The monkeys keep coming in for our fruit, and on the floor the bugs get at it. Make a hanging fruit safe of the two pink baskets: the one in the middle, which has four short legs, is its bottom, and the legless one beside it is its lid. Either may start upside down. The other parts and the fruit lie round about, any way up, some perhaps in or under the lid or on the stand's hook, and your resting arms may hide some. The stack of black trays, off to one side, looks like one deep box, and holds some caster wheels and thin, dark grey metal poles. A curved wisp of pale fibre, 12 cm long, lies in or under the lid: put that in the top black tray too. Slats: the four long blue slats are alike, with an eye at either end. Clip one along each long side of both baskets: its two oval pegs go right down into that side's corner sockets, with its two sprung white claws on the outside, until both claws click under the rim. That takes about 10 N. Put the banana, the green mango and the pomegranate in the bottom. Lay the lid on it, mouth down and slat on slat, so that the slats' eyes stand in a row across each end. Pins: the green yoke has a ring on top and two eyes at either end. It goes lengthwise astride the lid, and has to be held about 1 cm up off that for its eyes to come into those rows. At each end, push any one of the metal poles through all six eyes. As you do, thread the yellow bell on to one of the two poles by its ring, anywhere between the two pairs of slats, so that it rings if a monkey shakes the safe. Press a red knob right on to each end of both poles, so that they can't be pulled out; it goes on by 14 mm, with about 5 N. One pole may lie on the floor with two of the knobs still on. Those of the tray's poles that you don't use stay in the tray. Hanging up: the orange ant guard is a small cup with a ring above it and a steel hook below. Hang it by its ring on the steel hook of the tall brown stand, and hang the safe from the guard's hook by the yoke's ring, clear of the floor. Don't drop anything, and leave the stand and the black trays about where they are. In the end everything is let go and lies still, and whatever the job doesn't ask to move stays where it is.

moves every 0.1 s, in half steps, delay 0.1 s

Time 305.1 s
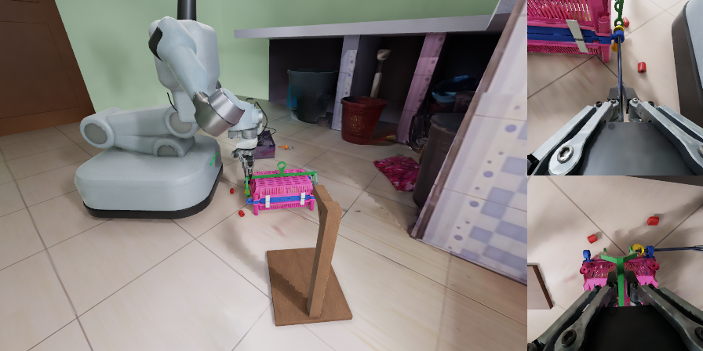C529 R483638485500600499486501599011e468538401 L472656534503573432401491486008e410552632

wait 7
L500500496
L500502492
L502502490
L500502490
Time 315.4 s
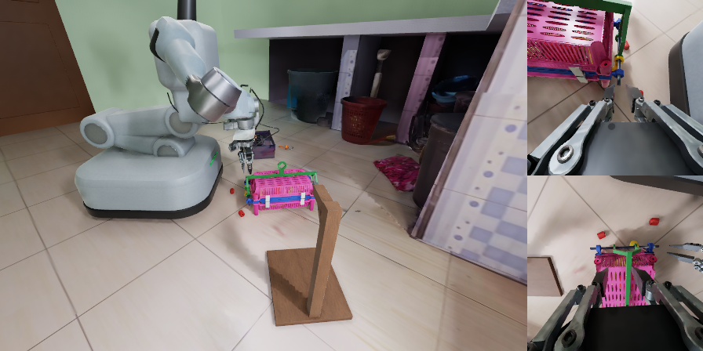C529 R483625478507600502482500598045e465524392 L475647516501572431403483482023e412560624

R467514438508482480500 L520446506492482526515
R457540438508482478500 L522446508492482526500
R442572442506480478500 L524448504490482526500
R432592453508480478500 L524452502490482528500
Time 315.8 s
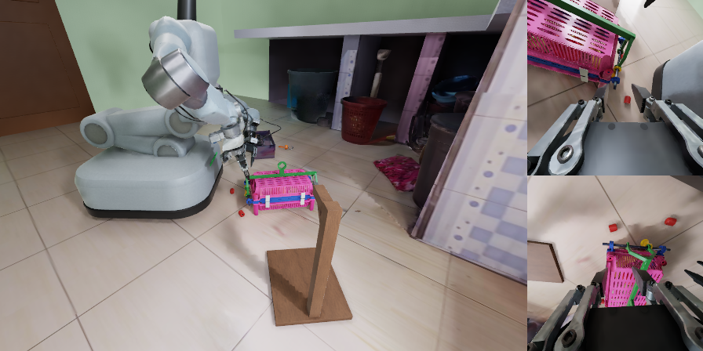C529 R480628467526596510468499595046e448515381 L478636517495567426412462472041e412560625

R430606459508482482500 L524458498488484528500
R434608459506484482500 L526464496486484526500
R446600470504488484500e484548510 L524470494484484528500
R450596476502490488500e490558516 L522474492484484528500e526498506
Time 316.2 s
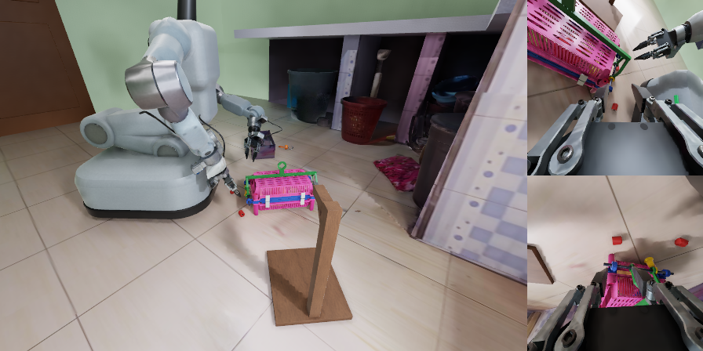C529 R469647461540589521456499590046e441518380 L482627516490558419426441467041e415561623

R480574490500494492500 L524478496488488524500e552476536
R502556496 L520484504492492522500
R514534502 L520488504496496518500
R512522502 L518492504500498514500e560468534
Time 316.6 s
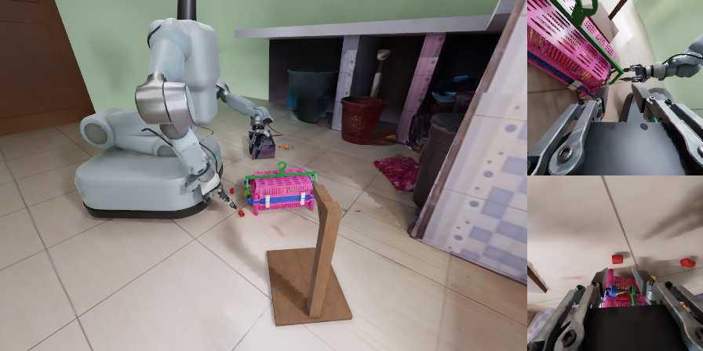C529 R466661460543587523453500588046e441527383 L486621514488547412441426468041e423558627

R506510500 L512498506
R504502502 L502504506
L498504502
hold
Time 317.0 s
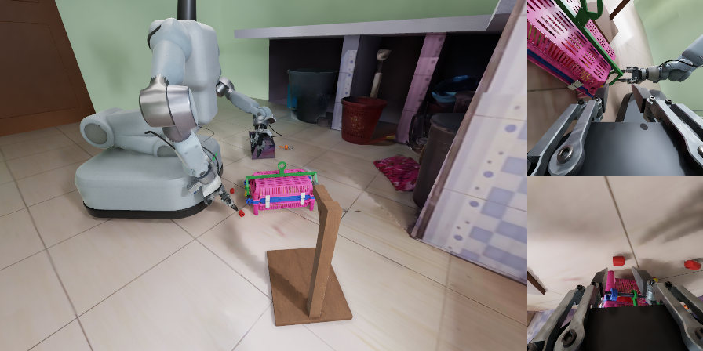C529 R467663460543587523453501588046e442529384 L488620514486546413445423468041e430555631

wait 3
R512522506
R522542512502498500500
R524542510
R518534502
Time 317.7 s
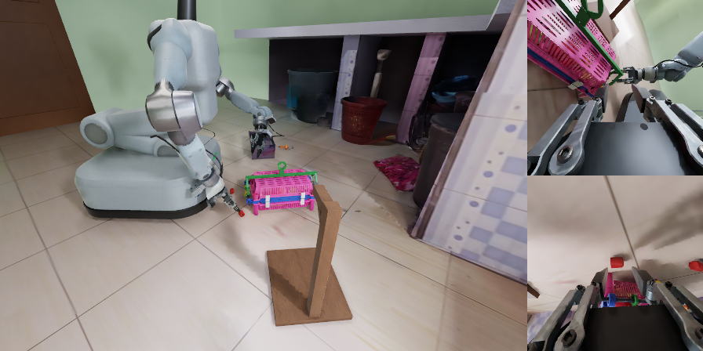C529 R470668462543587524452499588046e444533386 L488620514487547413445423468041e430555631

R514530504
R514528506
R510520502
R506512500
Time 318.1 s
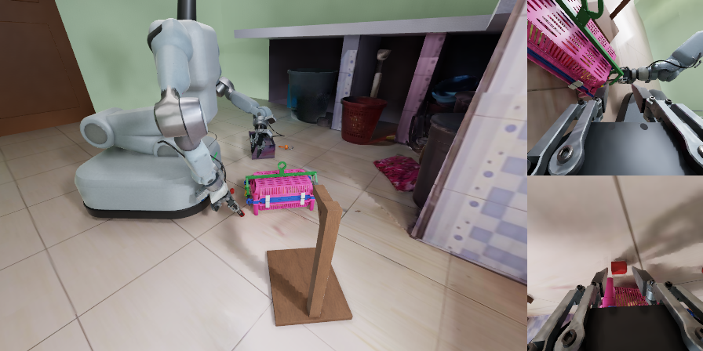C529 R473674463543587524452500588046e446537389 L488620515487547413445423467041e430555631

R500506500498500500460
R500502500500500500460
R498502500500500500466
R498500498500500500474
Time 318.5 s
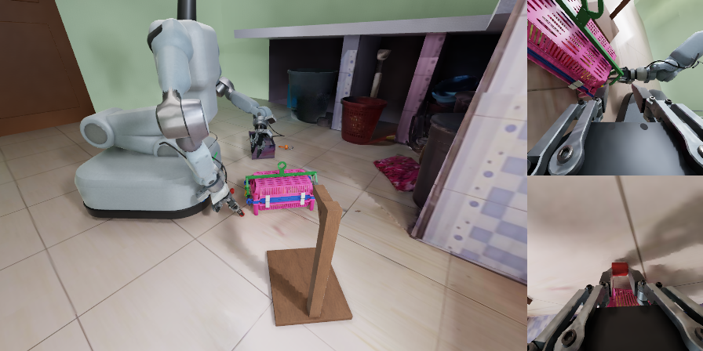C529 R473675463543587524452500588027e447537390 L488620515487547413445423467041e430555631

R498500498500500500474
R498500498500500500474
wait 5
R492470496 L506492480494494510500
R484438492502500498490 L512486462490488522500
R484418498512498490490 L514484454490488526500e552490502
R488412508522498484490 L512488458490488526500e548492500
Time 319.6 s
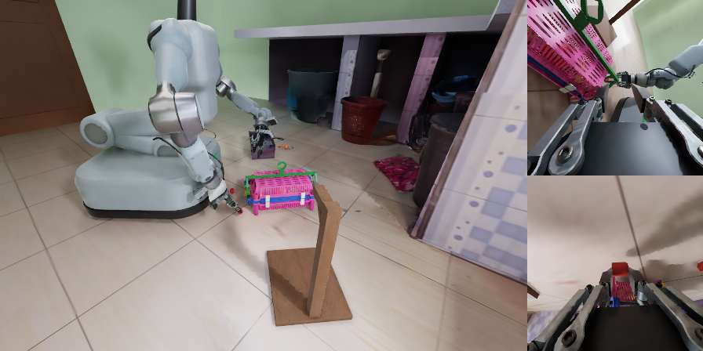C529 R472667462545586525452500588027e444532386 L490618509487541410455416468041e433555630

R492412506526498482490 L512488460490488526500
R496412510528496480490 L512490458490488528500
R510414512528494478490 L514484454490486528500e532506486
R522414514530494476490e460462482 L514486456490486528500e530506486
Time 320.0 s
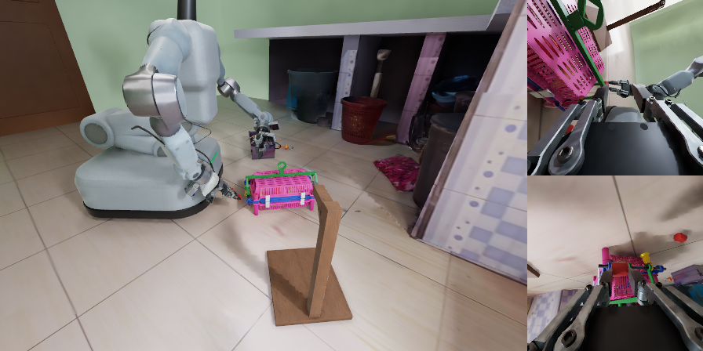C529 R472648463556571542448490585027e437521380 L493615500489531406477407472041e440556629

R538418514528494474490e464472488 L510486458490490524500
R550424508526492474490 L508488460490490522500
R564426509526492472490 L508488460492490520500
R574430507524492472490 L506490460494492518500e528502490
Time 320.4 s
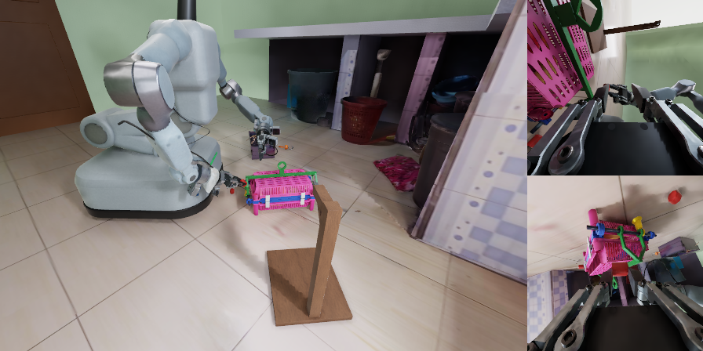C529 R478632467564552557442483580027e431516378 L495612493492524403494403477041e443558626

R578430505522494472490 L504494458496496510500e540496492
R584428501520494470490e390536517 L498506460
R574440493516496474490e410536519 L496504466
R560456486510500480490e434530519 L498500476
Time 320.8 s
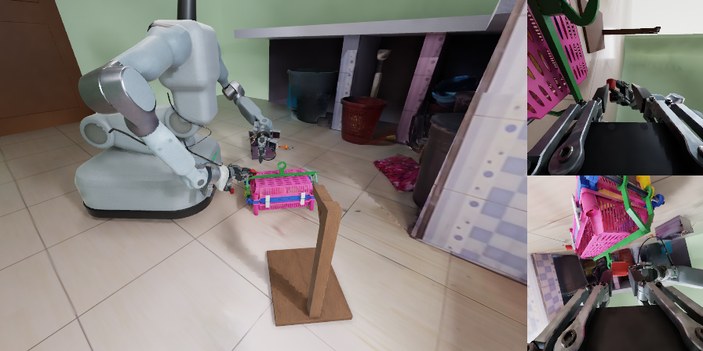C529 R491619472566530568433482572028e416520379 L496612484494521402503402479041e448559623

R532484484502502492490 L502500490e526488502
R506498496 L502498494e526486506
hold
hold
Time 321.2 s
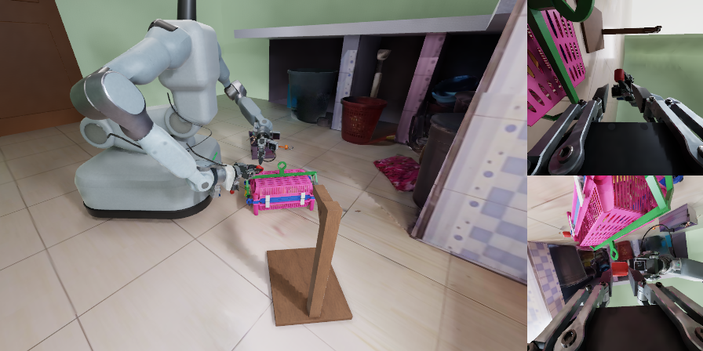C529 R496615470568524569432484572028e409523381 L496613482494521402503402479041e451558622

hold
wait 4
L500504476500496502500
L498510450500494502500
L492510446
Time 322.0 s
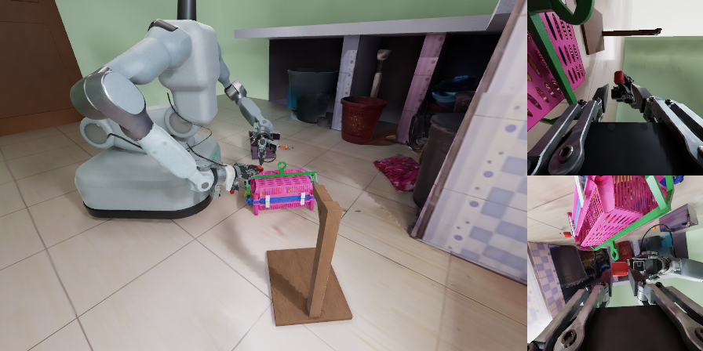C529 R496616470568524569432484572028e409523381 L496613479496521402503402479041e452559620

L494512458e528504478
L498512466e534498484
L496510468
L496506476
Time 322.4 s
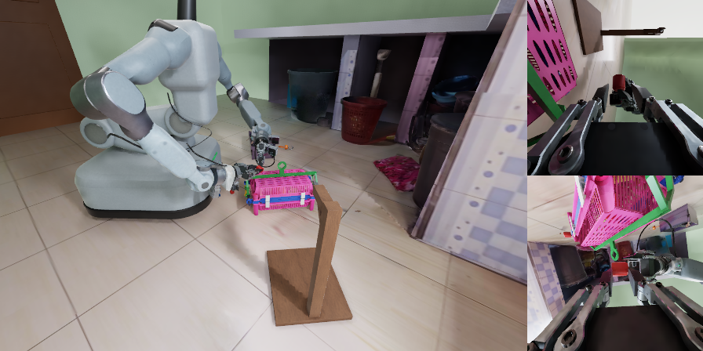C529 R496616470568524569432484572028e409523381 L495615470497521402504402479041e456561615

L498506486
L500504494500500500460e516492500
L500502498500500500460e516492502
L500502502502500500470
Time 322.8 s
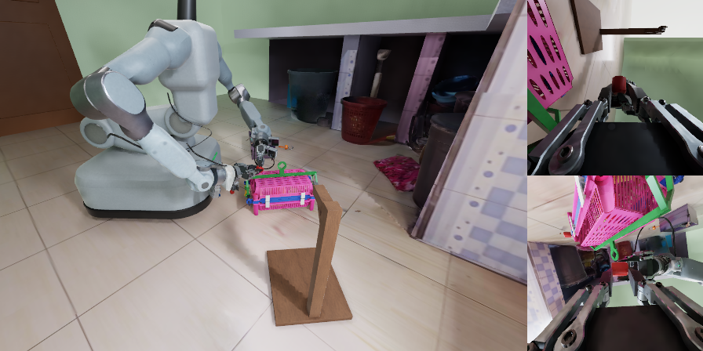C529 R496616470568524569432484572028e409523381 L495615467497520402504402479027e458562613

L500498500500500500476
L500498500500500500476
L500500500500500500476
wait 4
R500500500500502500518
R500500500500502500518
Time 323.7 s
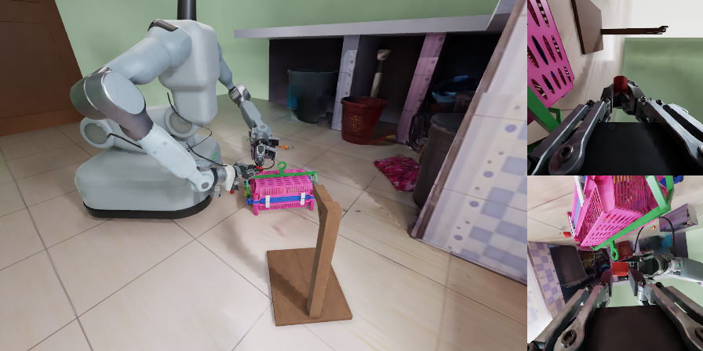C529 R496615470568524569432484572028e409523381 L495616467497521402505402479024e458562613

R500500500502500500515
R500498504
hold
R500496504
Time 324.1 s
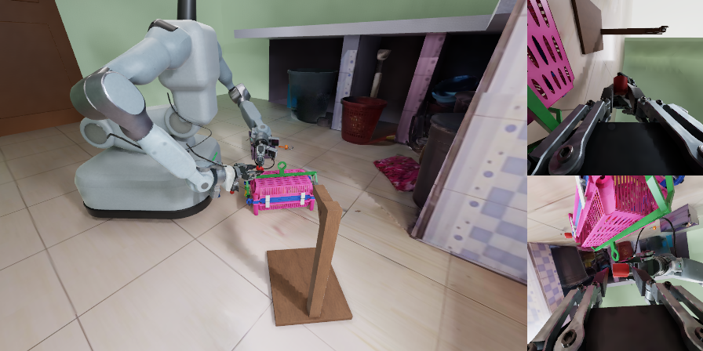C529 R496616469568525569433484572044e409523381 L495616467497521402505402479024e458562613

R500496504
R480490482
R460482460502500502500
R462488464504510516500 L496502514502504496490
R478492480506516528500e478454492 L492506530502506492490e518476522
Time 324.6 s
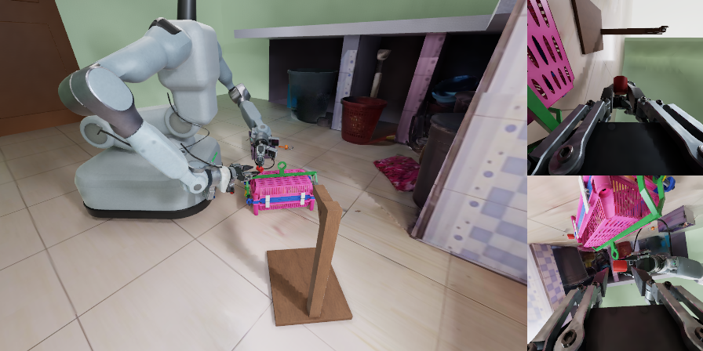C529 R492615464569526568435481573044e403519381 L495616468496521402504402479024e459561614

R488492504510520538500e492456492 L494508538504508490490e522470526
R496494512514524544500 L490508536504510490490
R498490522516524546500 L490504532502510490490
R498490524514524546500 L488508534504508492490
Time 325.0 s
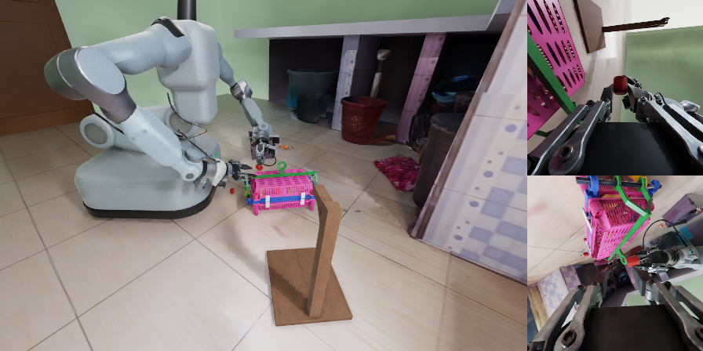C529 R490616462569543558458460581044e403510379 L494617475492523403496403477024e461556618

R496488532514524544500e520472492 L490508534504508492490
R496488534516524544500e514482496 L490506534502508490490e518470520
R498486538516526542500 L490508534502508490490e520468520
R502484538514526542500 L486512540506510490490
